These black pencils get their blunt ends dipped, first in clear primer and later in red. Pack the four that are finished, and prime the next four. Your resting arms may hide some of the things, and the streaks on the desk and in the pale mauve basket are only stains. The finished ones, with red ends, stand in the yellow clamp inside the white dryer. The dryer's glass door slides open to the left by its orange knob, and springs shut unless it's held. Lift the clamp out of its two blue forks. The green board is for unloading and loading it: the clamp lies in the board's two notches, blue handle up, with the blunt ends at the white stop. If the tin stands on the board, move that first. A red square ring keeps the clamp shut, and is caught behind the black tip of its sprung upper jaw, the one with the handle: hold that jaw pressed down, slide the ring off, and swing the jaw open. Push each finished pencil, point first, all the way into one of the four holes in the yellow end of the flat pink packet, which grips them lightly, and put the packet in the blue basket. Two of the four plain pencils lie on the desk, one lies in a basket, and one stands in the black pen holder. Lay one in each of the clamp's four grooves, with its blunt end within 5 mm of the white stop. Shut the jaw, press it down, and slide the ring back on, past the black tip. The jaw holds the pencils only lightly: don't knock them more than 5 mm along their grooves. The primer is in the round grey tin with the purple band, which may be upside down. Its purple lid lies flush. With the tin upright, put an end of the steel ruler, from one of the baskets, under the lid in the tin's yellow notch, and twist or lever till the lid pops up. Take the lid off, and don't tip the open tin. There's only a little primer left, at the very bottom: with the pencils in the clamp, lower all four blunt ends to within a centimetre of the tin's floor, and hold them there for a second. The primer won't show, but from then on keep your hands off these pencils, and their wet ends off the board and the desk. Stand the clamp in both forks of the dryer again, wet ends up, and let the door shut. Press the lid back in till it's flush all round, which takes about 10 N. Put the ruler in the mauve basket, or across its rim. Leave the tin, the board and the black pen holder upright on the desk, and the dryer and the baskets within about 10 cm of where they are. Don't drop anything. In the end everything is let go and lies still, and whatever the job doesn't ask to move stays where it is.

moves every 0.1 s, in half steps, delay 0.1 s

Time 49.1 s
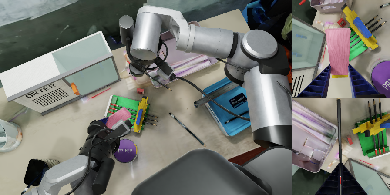C576 R501712328500600500443500418005e567639308 L474720282517574565554549431039e414641203

L525478509522552539490e502496505
L547460519526526507490e500522488
L544466515521514495490
L544468515520514497490
L552460522525516496490
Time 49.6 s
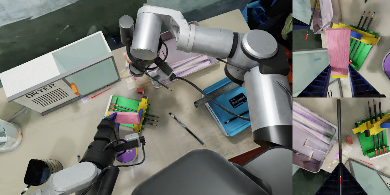C576 R501712328500600500443500418005e567639308 L481714286523565573515571432039e415642205

L546466516521514495490
L548476513520512497490
L563474519526514498490
L554482514522512498490
Re501488503 L551490515521510500490
